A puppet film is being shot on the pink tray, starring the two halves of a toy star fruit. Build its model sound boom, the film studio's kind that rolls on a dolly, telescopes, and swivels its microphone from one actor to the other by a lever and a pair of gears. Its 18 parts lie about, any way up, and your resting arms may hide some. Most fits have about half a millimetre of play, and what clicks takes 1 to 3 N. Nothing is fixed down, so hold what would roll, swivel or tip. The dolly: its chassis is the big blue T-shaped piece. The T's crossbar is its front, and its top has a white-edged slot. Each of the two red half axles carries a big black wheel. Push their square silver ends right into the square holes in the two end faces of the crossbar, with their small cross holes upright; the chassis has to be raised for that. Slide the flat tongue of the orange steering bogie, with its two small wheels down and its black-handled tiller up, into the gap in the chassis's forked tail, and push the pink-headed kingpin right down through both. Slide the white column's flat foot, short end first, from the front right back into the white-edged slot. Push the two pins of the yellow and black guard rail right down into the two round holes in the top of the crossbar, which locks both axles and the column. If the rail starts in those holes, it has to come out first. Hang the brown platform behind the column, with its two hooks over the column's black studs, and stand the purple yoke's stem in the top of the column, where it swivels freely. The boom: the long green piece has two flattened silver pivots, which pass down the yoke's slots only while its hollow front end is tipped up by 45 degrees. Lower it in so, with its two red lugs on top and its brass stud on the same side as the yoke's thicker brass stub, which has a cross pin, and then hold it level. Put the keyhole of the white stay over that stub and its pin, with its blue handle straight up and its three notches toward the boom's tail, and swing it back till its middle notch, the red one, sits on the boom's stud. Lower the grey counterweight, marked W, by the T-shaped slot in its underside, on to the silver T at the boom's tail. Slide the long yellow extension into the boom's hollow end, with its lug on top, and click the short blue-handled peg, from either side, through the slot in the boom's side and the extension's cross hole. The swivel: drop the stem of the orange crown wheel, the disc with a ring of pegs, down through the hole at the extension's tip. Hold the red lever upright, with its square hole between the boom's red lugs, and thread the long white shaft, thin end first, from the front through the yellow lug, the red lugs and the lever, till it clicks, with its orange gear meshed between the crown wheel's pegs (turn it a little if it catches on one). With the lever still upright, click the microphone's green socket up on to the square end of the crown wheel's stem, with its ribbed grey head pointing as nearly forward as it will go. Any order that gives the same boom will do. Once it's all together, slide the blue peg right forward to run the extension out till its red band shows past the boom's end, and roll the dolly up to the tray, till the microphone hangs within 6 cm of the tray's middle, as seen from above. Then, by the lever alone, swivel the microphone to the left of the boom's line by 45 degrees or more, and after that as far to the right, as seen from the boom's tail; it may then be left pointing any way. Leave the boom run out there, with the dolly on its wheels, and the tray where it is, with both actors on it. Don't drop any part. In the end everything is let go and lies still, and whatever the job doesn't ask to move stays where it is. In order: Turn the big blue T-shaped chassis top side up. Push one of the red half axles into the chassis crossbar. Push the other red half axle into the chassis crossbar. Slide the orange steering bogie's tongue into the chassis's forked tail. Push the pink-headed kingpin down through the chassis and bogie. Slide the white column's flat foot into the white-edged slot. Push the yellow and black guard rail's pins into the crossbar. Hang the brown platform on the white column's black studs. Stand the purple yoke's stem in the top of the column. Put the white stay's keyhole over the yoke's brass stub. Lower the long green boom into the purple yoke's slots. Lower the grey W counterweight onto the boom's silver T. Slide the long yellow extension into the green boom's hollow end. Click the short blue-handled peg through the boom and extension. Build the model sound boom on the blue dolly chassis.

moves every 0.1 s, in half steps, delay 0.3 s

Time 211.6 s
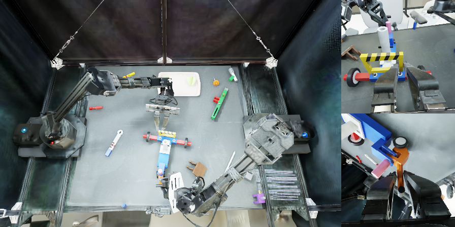C566 R489726279448572547506558418011 L488723327486526405401499514007

L499504491
L498504488
L499504491
L499502493
hold
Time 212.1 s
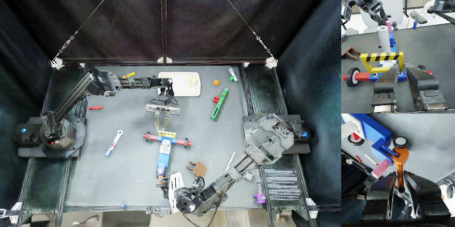C566 R489726279448572547506558418011 L488724327486526405401499515007

hold
hold
hold
L498502499497502501494
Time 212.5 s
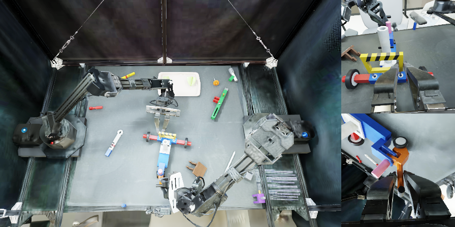C566 R489726279448572547506558418011 L488724326485525404401499515007

L496502500497504501494
L498502499
L502502501
L501504503
L502506501
L500508500
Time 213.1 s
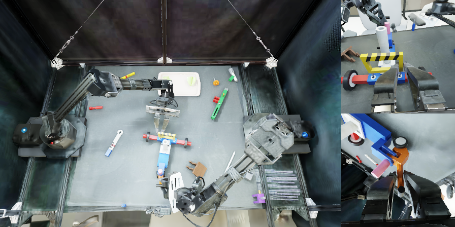C566 R489726279448572547506558418011 L487725326484524404401498516007

L500506500
L500506500
L502506501
L502506501
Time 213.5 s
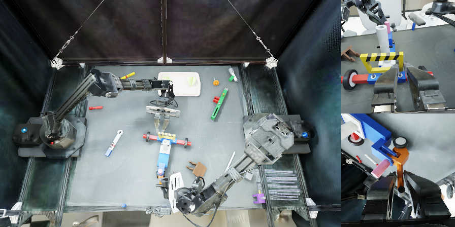C566 R489726279448572547506558418011 L487725326484524404401498517007

L503506499
L500506500
L500506500
L501510498
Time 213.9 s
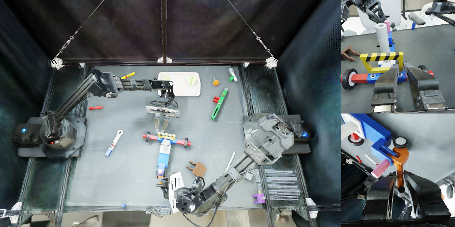C566 R489726279448572547506558418011 L487726326483524404401498517007

L500516500
L500514500
L498508499
L499504502
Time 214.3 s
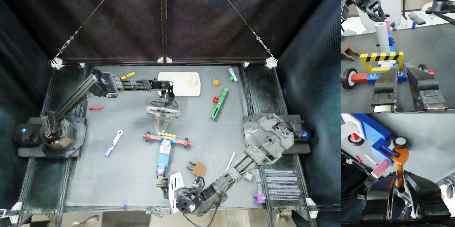C566 R489726279448572547506558418011 L487727326484524404401499517007

hold
hold
hold
hold
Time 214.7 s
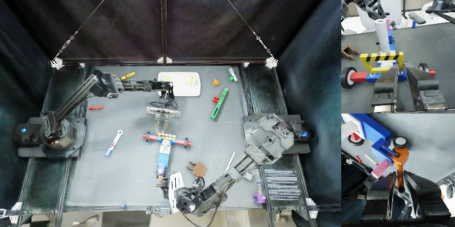C566 R489726279448572547506558418011 L487728326484524404401499517007

L500504500
L500512500
L500514500
L500516500
L500510500
L500504500
hold
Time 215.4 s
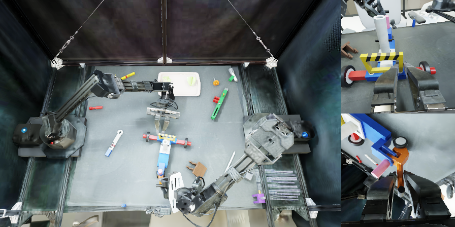C566 R489726279448572547506558418011 L487730326483524404401498517007

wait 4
L500502500502500501520
L500504500502500501520
L500502500502502501515
hold
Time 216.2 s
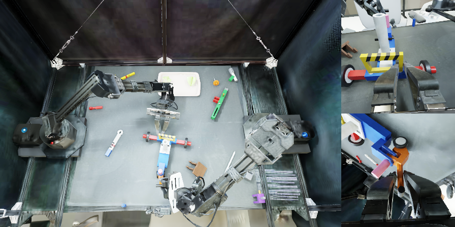C566 R489726279448572547506558418011 L487730326483524404401499517009

L501496498
hold
hold
R499502502502500501519
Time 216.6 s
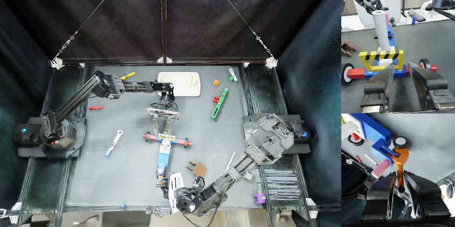C566 R489726279448572547506558418011 L487731326483525405402498517026

R499502502502500501519
R500502500500500500515
hold
R503504499
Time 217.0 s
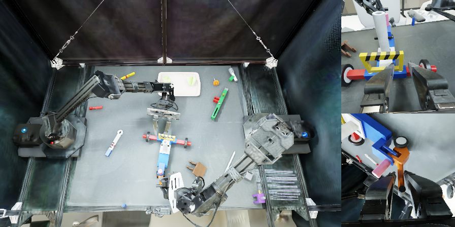C566 R489726279448572547506558419013 L487731326482525405402498518026

R503504499
hold
R507494494 L502496512
R514484488 L503494523
R520478485 L505494533
R519470480 L506494537
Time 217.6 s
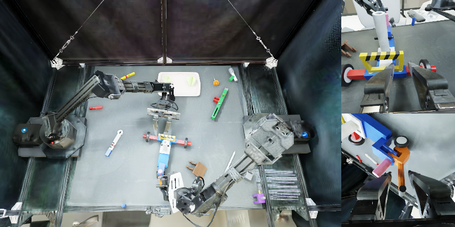C566 R489726279448571547506558419029 L487731326482525405402498518026

R519464480 L500494535
R519462480 L496490529
R517460481 L493490525
R518458477 L493488521
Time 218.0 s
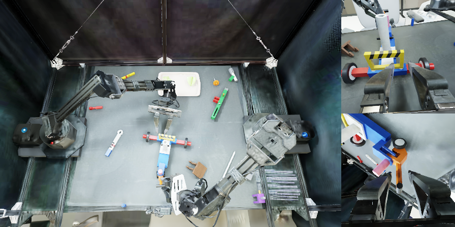C566 R491725277449572548506558419029 L488729328481525405402498519026

R512464483 L496488520
R514464488491506507500 L492482518508496508500
R518466493484512511500 L489474519517496516500
R520470498477522512500 L485468515525498522500
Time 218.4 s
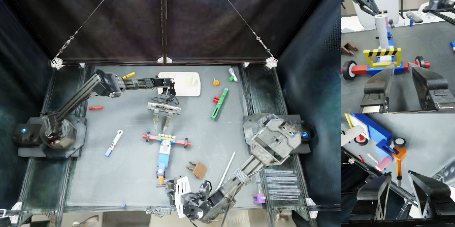C566 R495720275449571548506559419029 L487728331481524405402497519026

R522478501473526512500 L480466511530498526500
R518482503470530513500 L481466505533498530500
R517484507470532513500 L480466502535498530500
R515486511472532514500 L479470498536498528524
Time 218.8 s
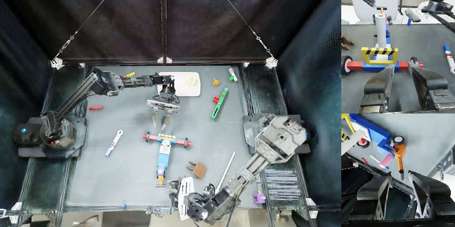C566 R497716273449573546495550414029 L486726334479530407403484517026

R514488513471532511500 L478470495536496527524
R513490516471534511500 L477468497537496525514
R511488516471534511500 L479470498535494524500
R510490517473536512500 L479470498535492524500
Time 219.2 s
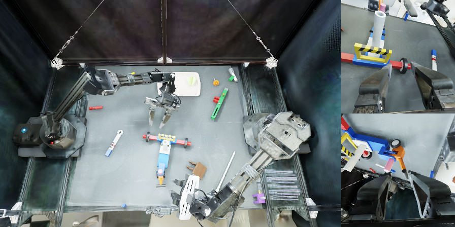C566 R500715274451577542474533409029 L482721334473544414408461510042

R513490516473536512500 L479470498538492523500
R512492518474536510500 L477470497539492521500
R512490518472536510500 L477470497539490521500
R510492517472536510521 L477470497540488519500
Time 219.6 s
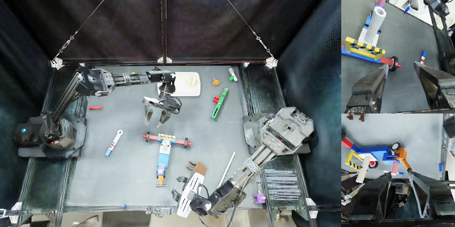C566 R502714275454579539456518412029 L479718333468554422416447498050

R512492518474538510521 L478472499540488517500
R512494518474538510513 L478470499539488517500
R510494517475538509500 L479472498539486515500
R512496518475538509500 L477474497539486515500
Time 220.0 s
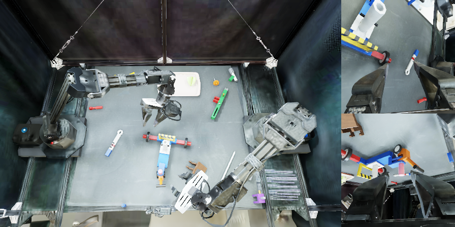C566 R504713278457583536434499425042 L475713333463567436427436476050

R513500516475540509500 L477472499540484513500
R511498516475540509500 L477472499541484511500
R513500516475540507500 L478472501540482509500
R511500516475540507500 L478474499541482507500
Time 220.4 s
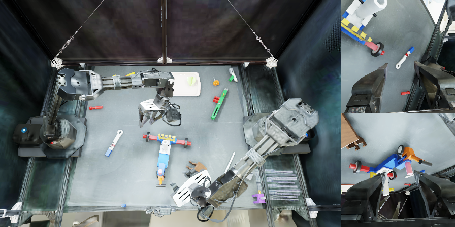C566 R506713280460586533419485443049 L472709332460576449438436454050

R511502516477540508500 L478472501541482505500
R511502516477542508500 L478474501541480505500
R510502513477540508500 L478474499540480502500
R506500511485528504500 L484482502526488500500
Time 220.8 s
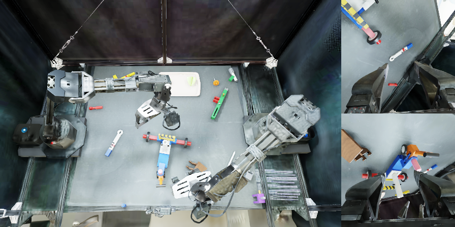C566 R508713282464588530409474467049 L468704331459584464449446433050

R509502510486526503500 L486482503525490498500
R509502510485528504500 L485484504529486499500
R506500511485528504500 L485482504527486498500
R504500511486526503500 L487484501525488498500
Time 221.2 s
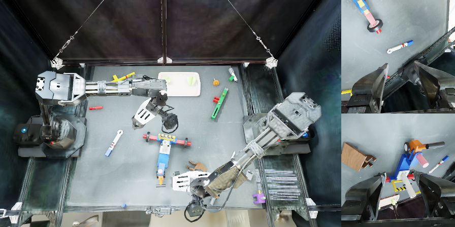C566 R509714284467590528406468489049 L466701330459588477458460419050

R504500511486526503500 L488484503523488497500
R507502509488524503500 L488486502523488497500
R506502507489522504500 L489488504521490496500
R506500507490520502500 L490490502519492495500
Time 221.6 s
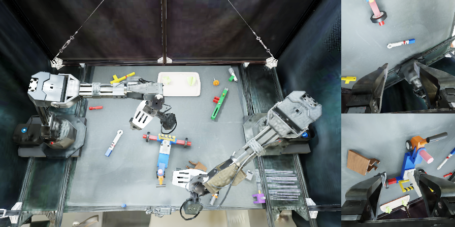C566 R510715285469591526406467506049 L463698330461591487466472410050

R504500506490518502500 L491490505517492496500
R503500508490518502500 L491490505517492496500
R501498507490516502500 L491490505515492496500
R503500508490516502500 L491490505515494496500
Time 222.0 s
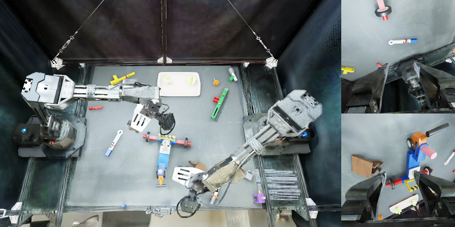C566 R511715286471592525408466519049 L462696329462592495472483406050

R504500506493516501500 L493492506515494496500
R503500503492516503500 L494492504515494496500
R505500504493516501500 L494492504515494496500
R502498505492516503500 L494492504516494494500
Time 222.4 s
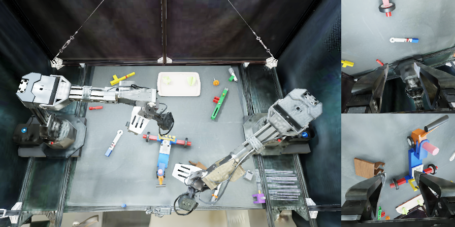C566 R512716287472593524410466528049 L461694329464593500476491403050

R501500507493516501500 L495492502516494494500
R503500508493516501500 L495492502516492494500
R501500507490516502500 L492492503515492496500
R503500503492512503500 L495494507511494496500
